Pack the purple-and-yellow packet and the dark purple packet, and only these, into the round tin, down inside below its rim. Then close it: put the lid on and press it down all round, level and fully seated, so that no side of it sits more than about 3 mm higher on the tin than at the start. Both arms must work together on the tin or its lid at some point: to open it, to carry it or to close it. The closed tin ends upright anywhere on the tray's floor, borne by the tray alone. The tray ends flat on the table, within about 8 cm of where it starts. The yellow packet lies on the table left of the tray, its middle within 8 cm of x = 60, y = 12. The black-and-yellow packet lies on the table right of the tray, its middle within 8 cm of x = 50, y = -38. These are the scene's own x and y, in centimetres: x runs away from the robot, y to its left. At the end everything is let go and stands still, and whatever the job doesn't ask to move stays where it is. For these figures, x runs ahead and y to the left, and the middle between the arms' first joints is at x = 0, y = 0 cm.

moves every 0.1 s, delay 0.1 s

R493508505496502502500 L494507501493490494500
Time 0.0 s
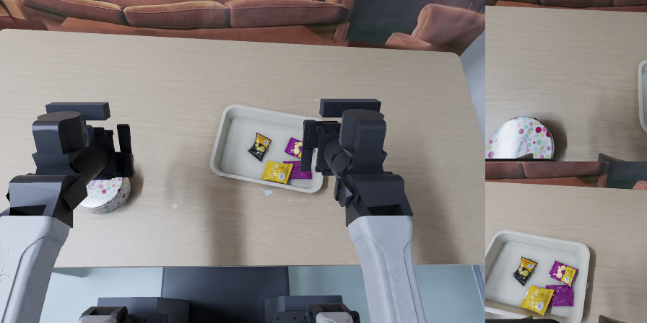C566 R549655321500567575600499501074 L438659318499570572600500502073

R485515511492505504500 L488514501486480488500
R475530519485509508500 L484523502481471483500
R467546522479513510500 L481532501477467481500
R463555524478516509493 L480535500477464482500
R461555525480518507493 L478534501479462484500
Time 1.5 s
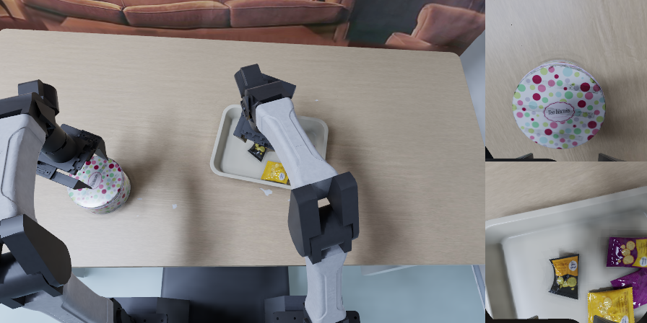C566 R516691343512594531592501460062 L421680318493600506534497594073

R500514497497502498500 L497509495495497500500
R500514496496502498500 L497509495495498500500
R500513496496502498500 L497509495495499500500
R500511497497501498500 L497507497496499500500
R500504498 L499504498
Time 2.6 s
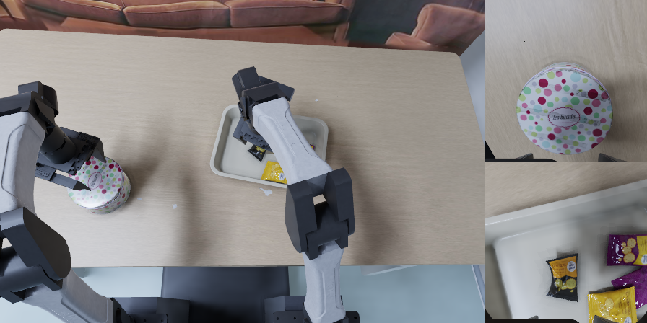C566 R516695343515595529591498458062 L418682318493600501529501596073

R506518516 L473503508502502494500
R509515518502499501500 L473501510503504492500
R509515521503499501500 L469501512504505491500
R510520511500498501500 L466507511503504491500
R509526503497498500500 L468513510502504490500
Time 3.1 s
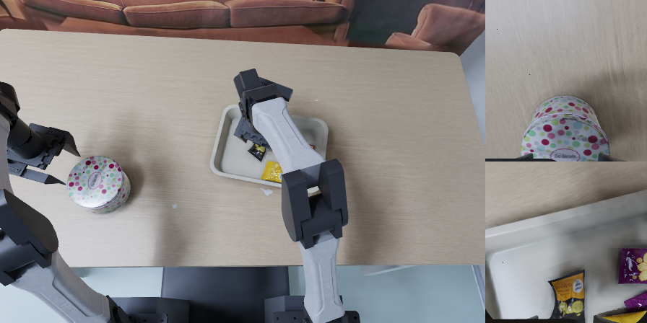C566 R517702349516594529591498458062 L401683321497600502525499597073

R508526497496498500500 L475514510502505490500
R507524494496498500500 L490524506500505491500
R506520495497499500500 L504532502498505492500
R504516498 L512539498496505492500
R504512498 L513534497496504493500
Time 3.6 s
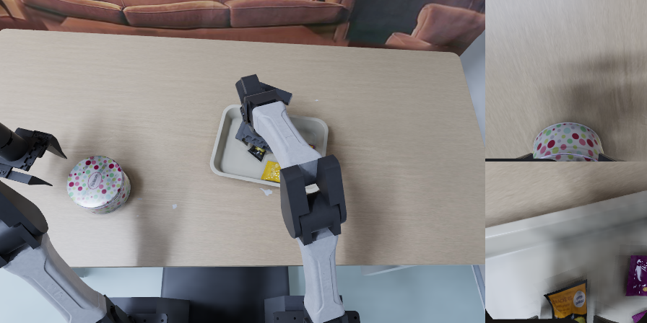C566 R518708349516594529591498459062 L391691323505600500526499597073

R505515497 L515536496495503493500
R505518497 L516536498496503494500
R505517496 L520523498498503495500
R505514495497499500500 L525509496499503496500
R505513495497499500500 L526500497501502497500
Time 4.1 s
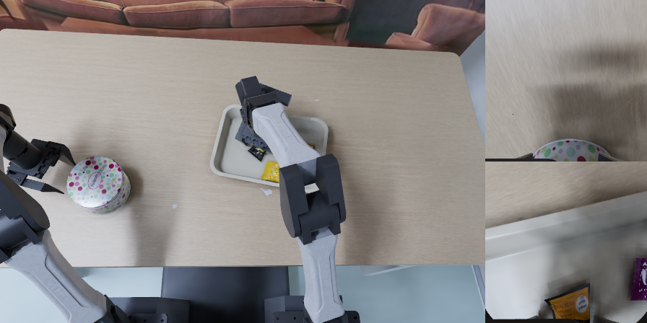C566 R518710350515594530591498458062 L394703321509599494527503596073

R505513495497499500500 L524494498503501498500
R505513495497499500500 L524487499504501499500
R505513495497499500500 L526483499505501500500
R505513495497499500460 L532485498505501500500
R505513495497500500460 L537488495505501499500
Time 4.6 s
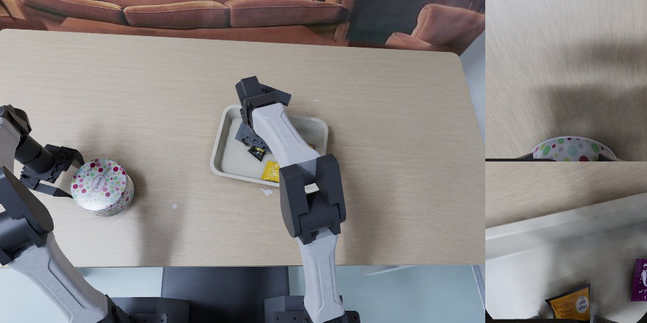C566 R517710350514594531591499459055 L401704319510599491529505596073

R508511492496500499473 L543490492504500499500
R508511492496500499478 L547491491504500498500
R508511492496500499478 L550491490504500498500
R508511492496500499478 L551492490504499498500
R508511492496500499490 L551492489504499498500
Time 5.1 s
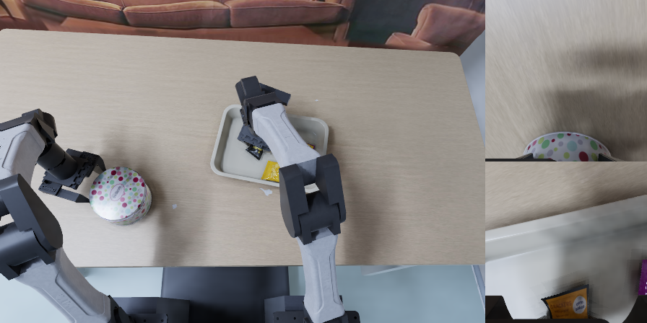C566 R517710351514594531591500460043 L416704314509599492530505595073

R508511492496500499490 L551492489503498498500
R508511492496500499490 L550493489503498498500
R508511492495500499490 L550494489504498498500
R508511492495500499490 L550495488504498497500
R508511493496500499490 L550494487503498497500
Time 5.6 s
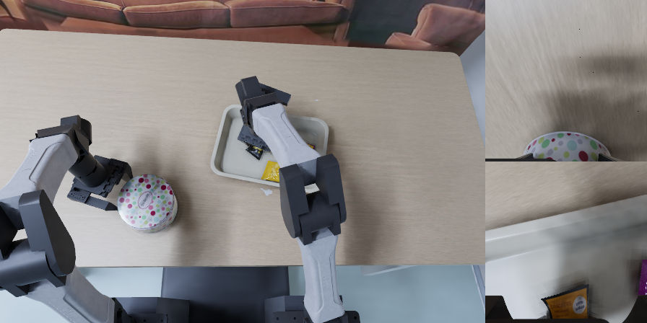C566 R517710351514594532591500460043 L434703310508599492531505595073

R508511493496500499490 L550495487503498497500
R508511492495500499490 L550495487503497497500
R508511492495500499490 L550495486502497497500
R508511493496500499490 L549495485502497496500
R508511493496500499490 L549496486502497496500
